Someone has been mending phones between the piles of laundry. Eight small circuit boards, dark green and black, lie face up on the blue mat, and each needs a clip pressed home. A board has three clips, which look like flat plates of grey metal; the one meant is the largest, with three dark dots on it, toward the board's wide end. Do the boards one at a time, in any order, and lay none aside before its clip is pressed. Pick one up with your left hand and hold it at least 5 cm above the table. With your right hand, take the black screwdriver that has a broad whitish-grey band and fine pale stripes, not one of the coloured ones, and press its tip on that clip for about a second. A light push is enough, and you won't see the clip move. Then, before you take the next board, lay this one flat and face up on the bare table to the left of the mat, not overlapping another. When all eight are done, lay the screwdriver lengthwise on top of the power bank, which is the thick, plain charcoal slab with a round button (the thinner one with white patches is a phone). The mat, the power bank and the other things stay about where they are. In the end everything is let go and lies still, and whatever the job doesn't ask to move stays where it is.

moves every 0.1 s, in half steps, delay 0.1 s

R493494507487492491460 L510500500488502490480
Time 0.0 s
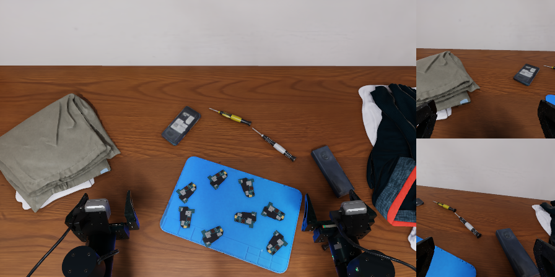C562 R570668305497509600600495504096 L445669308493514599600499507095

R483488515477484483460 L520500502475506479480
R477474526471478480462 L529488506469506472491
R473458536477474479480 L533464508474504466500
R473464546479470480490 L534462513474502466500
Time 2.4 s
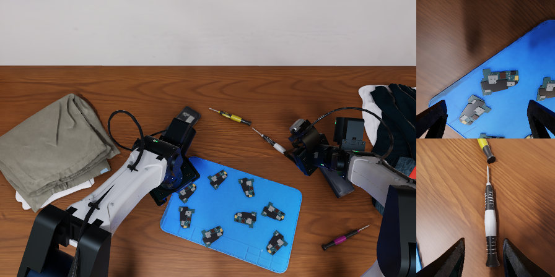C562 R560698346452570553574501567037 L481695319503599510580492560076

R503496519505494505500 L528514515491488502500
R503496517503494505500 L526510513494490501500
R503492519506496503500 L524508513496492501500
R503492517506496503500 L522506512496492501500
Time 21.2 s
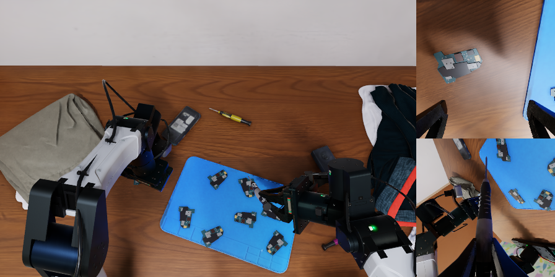C562 R530663302426556537516568428015 L464697324499600497591500459075

L545466466505558497500
L546478464505558497500
L546484460505558497500
L546488462505558497500
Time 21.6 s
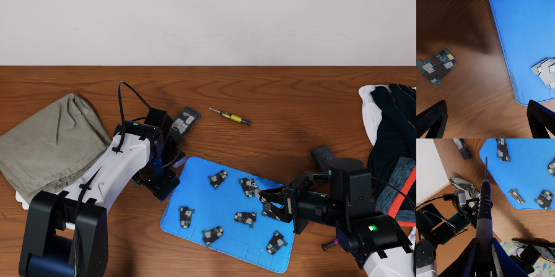C562 R530663302426556537516568428015 L470695318499600497577499436075

L546490464505556497500
L545494468507556495500
L545496468507556495500
L545498468505556495500
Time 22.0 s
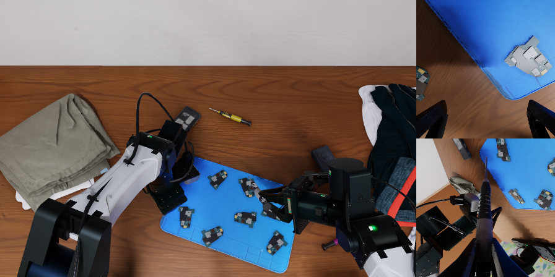C562 R530663302426556537516568428015 L476697312499600496556498417075

L545500468505558497500
L542504469505558495500
L542506469505558495500
L540508471505556495500
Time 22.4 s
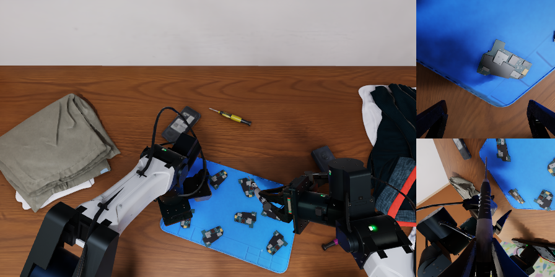C562 R530663302426556537516568428015 L482700306498600496531497405075

L540508471505554495500
L530500479505540495500
L520504490505526497500
L515508497505514495500
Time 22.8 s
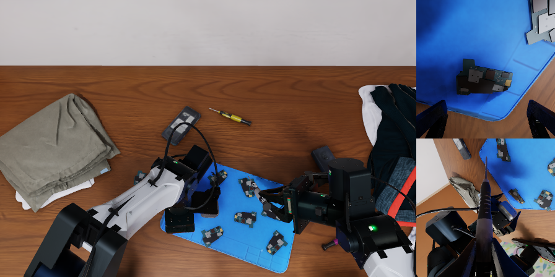C562 R530663302426556537516568428015 L486704302498600497508497400075

L513512496503508496500
L511512494500506498500
L511514494
L510516492
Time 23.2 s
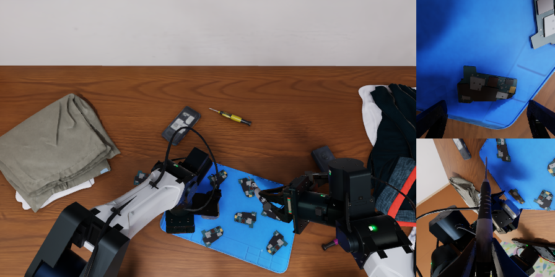C562 R530663302426556537516568428015 L487706302499600499505499400075

L510516492
L512514492
L512510492
L510504492
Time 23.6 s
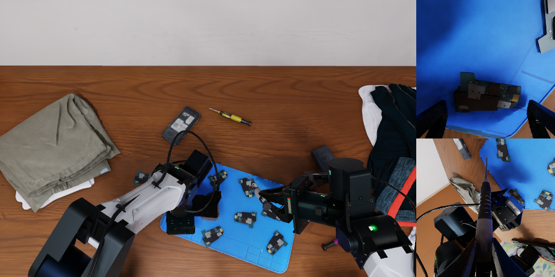C562 R530663302426556537516568428015 L487709302499600499505499400075

L509502494
L509502494
L509500494
L510502492
L509500494
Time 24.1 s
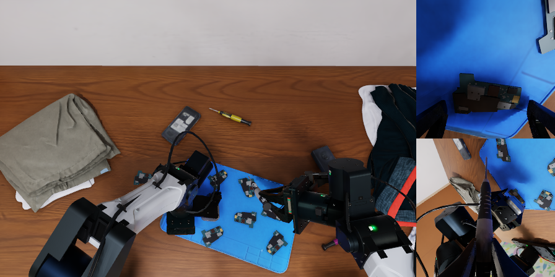C562 R530663302426556537516568428015 L487709302499600499504499400075

L507500493
L509500494
L507500495
L507500495
L507500495
L507500495
L507500495
L507500495
L507500495
L505500495
L505500495
L505500495
L505500495
L505500497
L505500497
L505500497
L505500497
L505500497
L505470497
L505440497
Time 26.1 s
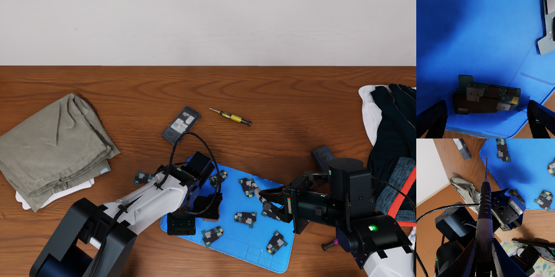C562 R530663302426556537516568429015 L487709302498600499503499400076

L506434503
L502436531515498497500
L500456543520500500500
L496472540518502503500
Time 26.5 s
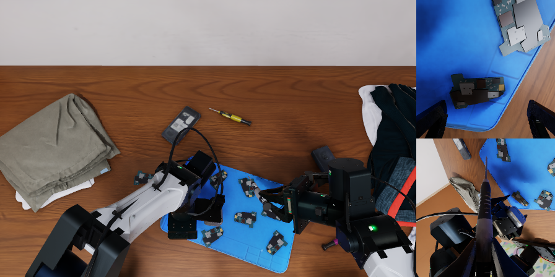C562 R530663302426556537516568429015 L489704297502600492502492400076

L496482540517504505500
L496486542517504507500
L494486542517502507500
L490486541517500507500
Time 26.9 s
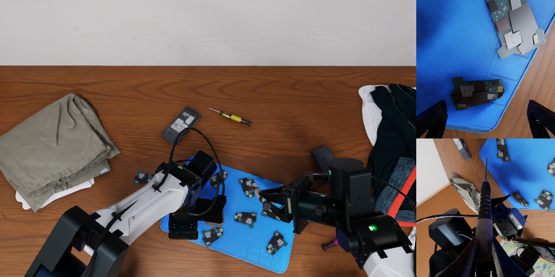C562 R530663302426556537516568429015 L490704297503600492499492400076

L488484541515500509500
L489484539515500509500
L487484538515498509500
L487484538515498509500
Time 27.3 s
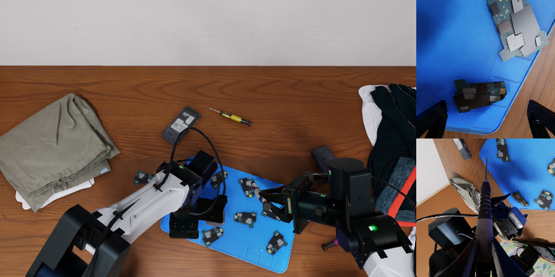C562 R530663302426556537516568429015 L491704298504600493498493400076

L484488532515498509500
L483492523510498510500
L485496515507498507500
L490496512505498505500
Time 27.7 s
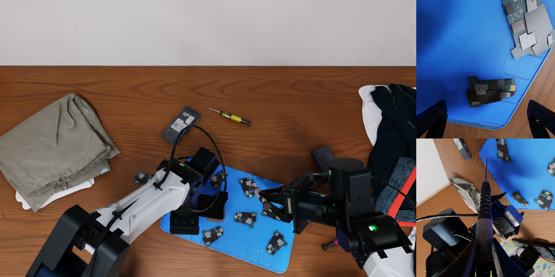C562 R530663302426556537516568429015 L490703301501600497498497400076

L493498507
L495498503
hold
hold
